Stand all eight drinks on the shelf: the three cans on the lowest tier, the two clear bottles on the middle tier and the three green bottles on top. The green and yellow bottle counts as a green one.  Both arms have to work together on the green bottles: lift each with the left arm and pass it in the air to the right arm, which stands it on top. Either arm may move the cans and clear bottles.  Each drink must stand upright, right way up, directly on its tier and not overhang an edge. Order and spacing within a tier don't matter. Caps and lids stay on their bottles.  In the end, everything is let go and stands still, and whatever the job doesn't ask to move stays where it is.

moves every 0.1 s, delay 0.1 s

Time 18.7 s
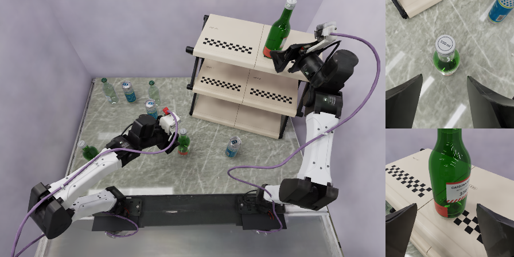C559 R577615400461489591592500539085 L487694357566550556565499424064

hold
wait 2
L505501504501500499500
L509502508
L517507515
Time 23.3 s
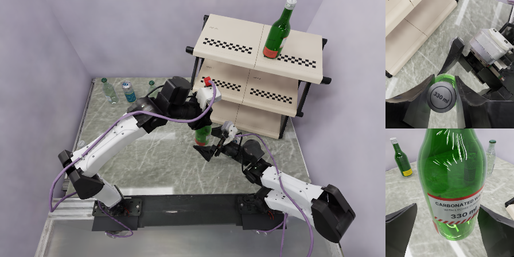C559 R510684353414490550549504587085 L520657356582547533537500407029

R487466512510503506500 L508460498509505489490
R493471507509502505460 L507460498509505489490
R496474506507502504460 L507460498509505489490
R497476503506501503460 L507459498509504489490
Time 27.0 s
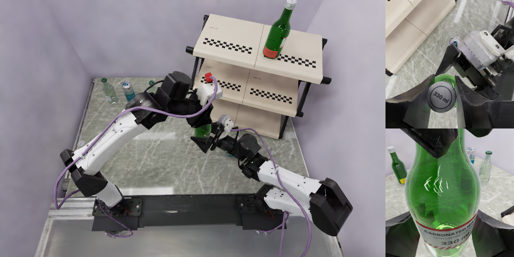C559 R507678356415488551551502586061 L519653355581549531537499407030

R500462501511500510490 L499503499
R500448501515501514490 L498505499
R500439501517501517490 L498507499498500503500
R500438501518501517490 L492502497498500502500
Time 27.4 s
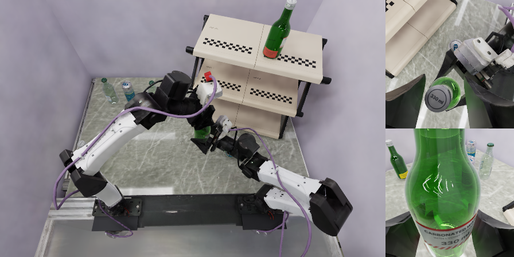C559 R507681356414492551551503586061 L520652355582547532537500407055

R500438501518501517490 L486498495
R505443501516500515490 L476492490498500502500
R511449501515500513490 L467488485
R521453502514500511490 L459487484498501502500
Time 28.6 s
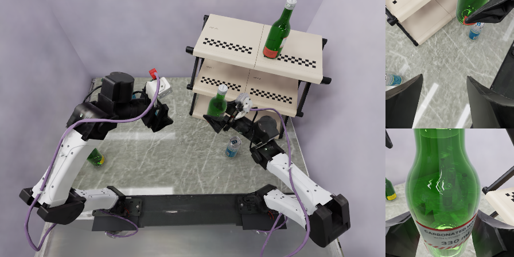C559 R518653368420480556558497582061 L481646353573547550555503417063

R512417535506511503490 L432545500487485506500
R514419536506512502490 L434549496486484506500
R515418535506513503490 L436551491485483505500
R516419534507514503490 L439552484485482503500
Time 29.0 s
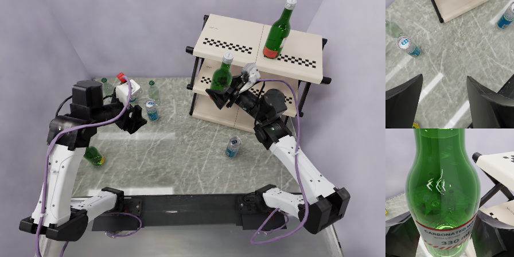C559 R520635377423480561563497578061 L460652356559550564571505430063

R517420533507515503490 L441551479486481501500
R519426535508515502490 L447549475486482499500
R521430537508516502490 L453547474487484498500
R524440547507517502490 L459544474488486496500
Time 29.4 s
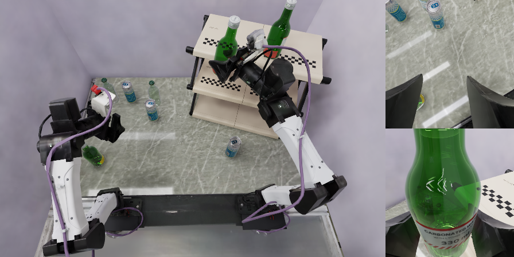C559 R522612390431479569571497570061 L435663351535555576589506455063

R526449555507517502490 L463543475488487495500
R524460559507515502490 L465543476488488493500
R522469560507514502490 L468542476490489492500
R510477551507510501490 L466542476491488490500
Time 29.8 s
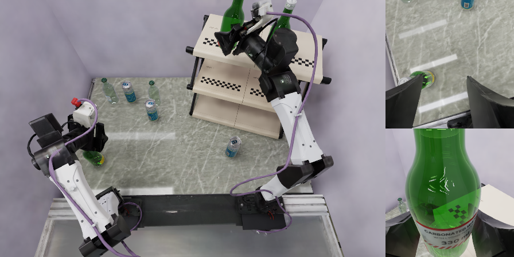C559 R526602405440478577579497561061 L420670346517558580596508474063

R500478542509506502490 L465544476492487489500
R491477531512504502490 L465542480494488489500
R486474525515502504490 L463541484496488490500
R486480518514502503490 L471539489497490489500
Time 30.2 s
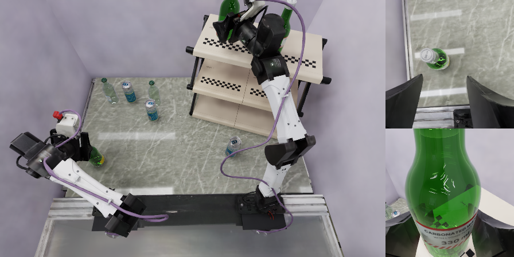C559 R526607425446483582584499555061 L402680338497562579600508497063

R487487513514501503490 L476536493498490489500
R494486504514501503490 L489530502499495491500
R500484499514502503490 L499526509499498492500
R502494498510502502490 L505522511499499491500
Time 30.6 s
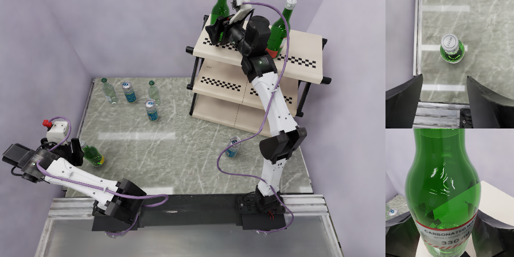C559 R521617432445488583583500555061 L392687335489563577599508507063

R502497496507502501490 L507520509498499490500
R502503494502501500490 L507515504498498489500
R501512497496500498490 L508510501498498489500
R501510498497500498525 L510511499498499488500
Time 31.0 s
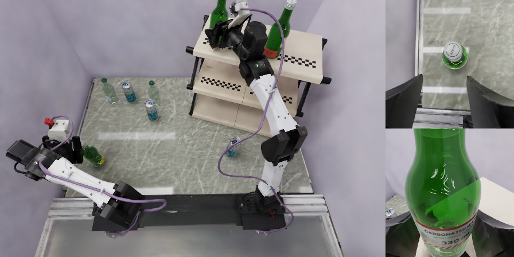C559 R521619433446486583584500555061 L391689339489562578599509506063

R501507497498500498525 L510511499497499488500
R501507497497500498524 L510511499497499488500
R501507498497500498500 L511511499497499488500
R503511496497500498500 L511510499498499489500
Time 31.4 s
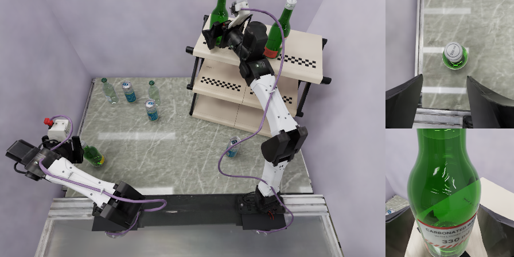C559 R521619432446486583584500555085 L391689339489562578599509507063

R506513494497500498500 L511510498498500489500
R512512485497500498500 L510511498498500489500
R517509478498500498500 L510511499497500489500
R519505471498499498500 L511511499498500489500
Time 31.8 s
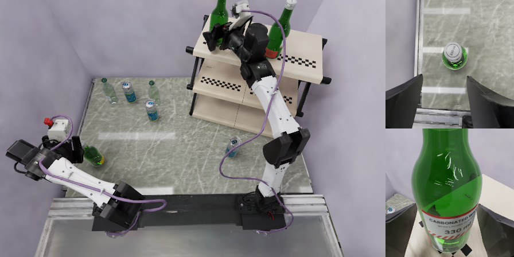C559 R522620429446487583584500555085 L391689339489562578599509507063

R522501468498499498500 L511510499498500489500
R520503471497498498500 L510511498498500489500
R515510476496498498500 L510511499497500489500
R510519486493498497500 L511511499498500489500
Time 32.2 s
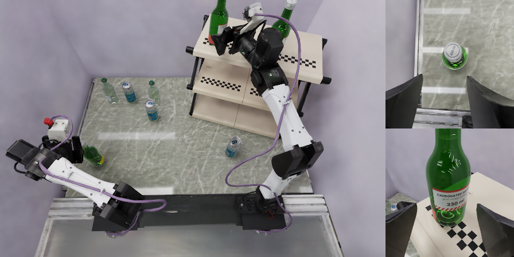C559 R529613419446484583584499554085 L391689339489562578599509507063

R506528494491498497500 L511510499498500489500
R503524500492499497500 L510510498498500489500
R502519501493500498500 L510511498498500489500
R501518502494500498500 L511510499498500489500
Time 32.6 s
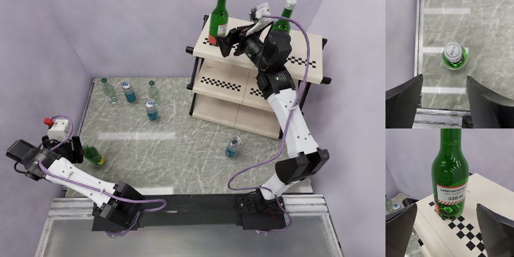C559 R532612415446483582584498555085 L391689339489562578599509507063

R500517502494500498500 L512510499498500490500
R500516501495500498500 L511510499498500489500
R500516501495500498500 L510511499498500489500
R501516502495500498500 L510511499497500489500
R502516502495500498500 L511511499498500489500
R502517502495500498500 L511510498498500489500
R501517502495500498500 L510510498498500489500
R501517502495500498500 L510511499497500489500
R501517502494500498500 L511511499498500489500
R501517503494500498500 L511510499498500489500
R501517502494500498500 L511510498498500490500
R501517503495500498500 L511511499498500489500
R501516503495500498500 L511510499498500489500
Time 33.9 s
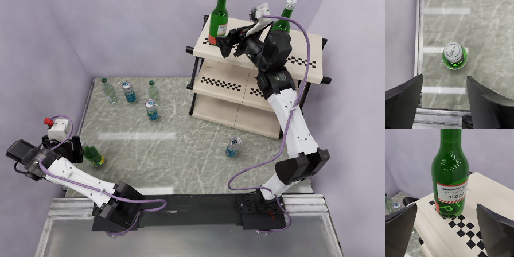C559 R532612415446484582584498555085 L391689339489562578599509507063

R501516503495500498500 L510511499497500489500
R500516503495500498500 L509514501497499489500
R500516502495500498500 L508516503497499489500
R501516502495500498500 L508523507496498488500
R502516503495500498500 L509531511495497487500
R502516503495500498500 L511540515494497485500
R501516503495500498500 L510543518494496485500
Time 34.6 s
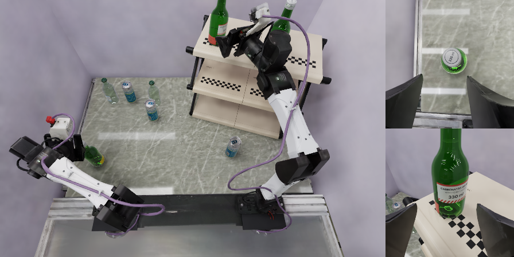C559 R532612415446484582584498555085 L392691342490562578600508506063

R500516502495500498500 L506541519494496486500
R500516502495500498500 L504537519495495489500
R501516502495500498500 L502534517495495490500
R502516503495500498500 L503532514495495491500
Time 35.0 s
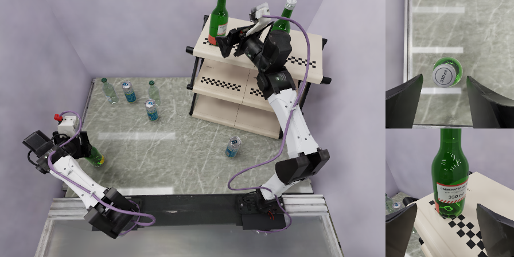C559 R532612415446484582584498555085 L393698349494564577600504505063

R501516503495500499500 L503528509495496491500
R501516503495500499500 L503524505496496492500
R500516502495500498500 L503516502497498494460
R501516503495500498500 L504510501499499496460
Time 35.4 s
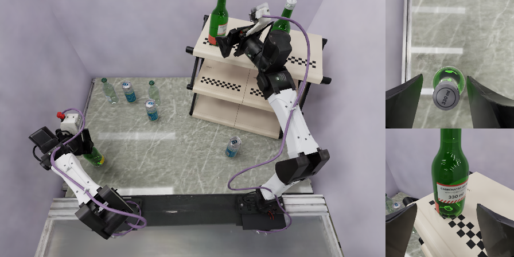C559 R532612415446484582584498555085 L392701353492563577600504507058

R501516503495500498500 L506510499498500495460
R501516503495500498500 L506511498498500495472
R501516503495500498500 L506510498498500495472
R501516503495500498500 L506510498498500494473
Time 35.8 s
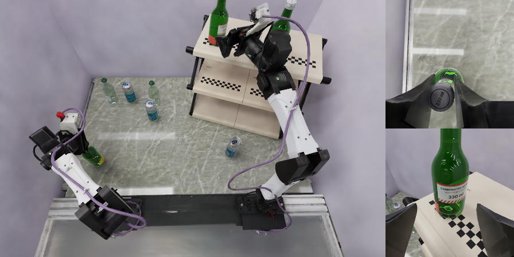C559 R532612415446484582584498555085 L391701353491563577600504508028

R501516503495500498500 L506510499498500494490
R501516503495500498500 L506510499498500495490
R501516503495500498500 L506511500498500494490
R500516502495500499500 L505511501498499493490
R499514502496499499500 L503497505501500495490
R499512502497499499500 L501482508503501497490
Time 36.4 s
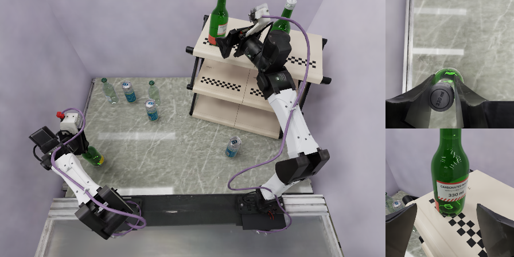C559 R532613415446486583584499555085 L391701353491563577600504508028

R500510501 L503471509504501497490
R500509502 L504461509504502498490
R500509502 L517456511505506499490
R501508502 L531458511505511498490
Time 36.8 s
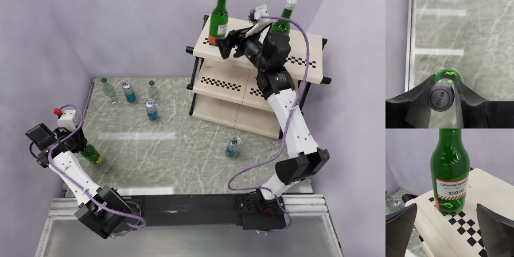C559 R532614415445486583584499555085 L391697354492563578600504508028

R496512497497498499500 L552463512503517497490
R491517492496496499500 L566465511502521495490
R484518479497493500500 L573464511502523495490
R479515468499491501500 L574463512502523495490
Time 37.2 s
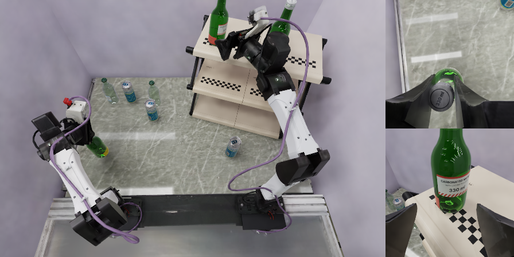C559 R531616414445488583583500556085 L405685358505561579599506489028

R469517453501486502500 L571465512501523495490
R463515443503482503500 L570466513500522495490
R462523445504478505500 L568467514500521495490
R463531450505477506500 L566468516499521496490
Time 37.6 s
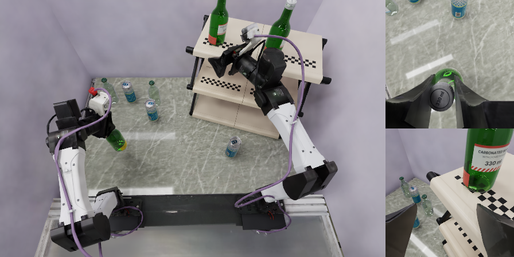C559 R524624400435491576576501565085 L429676361529560575592505461028

R464544460505476506500 L566469515500521496490
R465553464504475506500 L567467514500521496490
R468554465505476505500 L569469512501520496490
R471552463505477506500 L571470509501520496490
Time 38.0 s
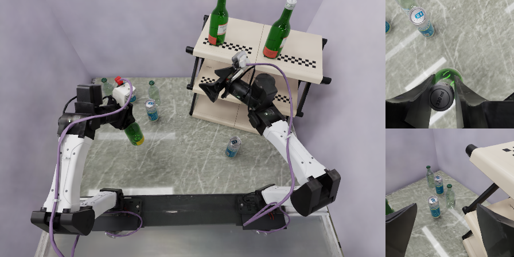C559 R515641387421490560560504580085 L450668365547561564578504438028

R473547458506478506500 L571474506501519496490
R475545456507479506500 L569476504500518496490
R476547456506480504500 L562480503500516496490
R477551456505481503500 L556482502500514496490
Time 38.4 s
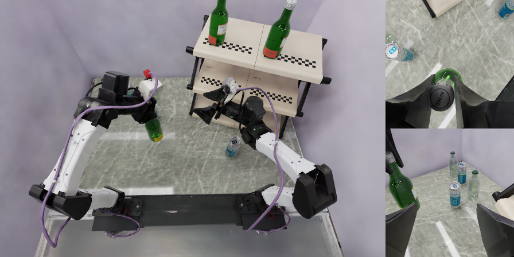C559 R508662376411489544543506590085 L472662366561561551562503421028

R477548459504483503500 L546483501501511496490
R478547461503485502500 L539482501501509496490
R479539468503488502500 L529482501501506496490
R481530473504490502500 L521482502501504496490
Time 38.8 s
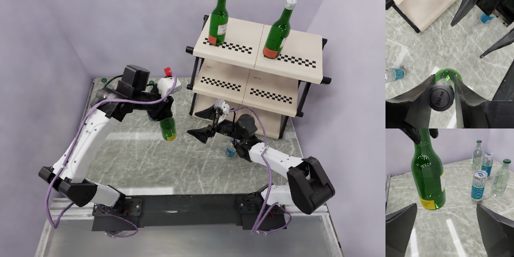C559 R502678363405488528528505596085 L485659365567561541550503414028

R477510487506495503500 L513485502501501496490
R473497498507498504500 L508486502500500497490
R466493506505500503500 L507487502500500497490
R460490514504502502500 L507487502500500496490
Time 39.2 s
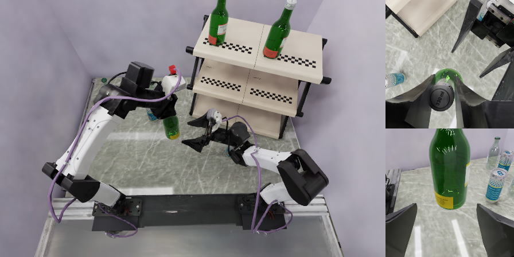C559 R495683357403487520520504598085 L488657365568561540549503413028

R460491517503503501500 L507487502501500496490
R462495516502504500500 L507488501500500496490
R466499515501504499500 L507486502500500496490
R468502514500504498500 L508486502501500496490
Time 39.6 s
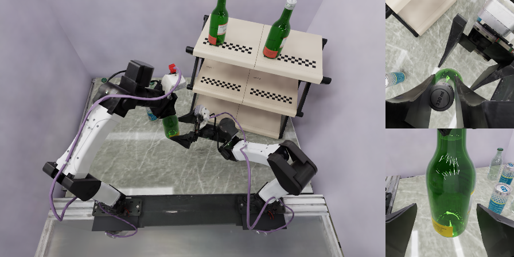C559 R483679360403484519519501598085 L487656365568561540549503413028

R475502512499504498500 L508487503501500496490
R481502511499503499500 L507488502501500496490
R488501508500503499460 L507487502500500496490
R492500507500502499460 L507487502500500496490
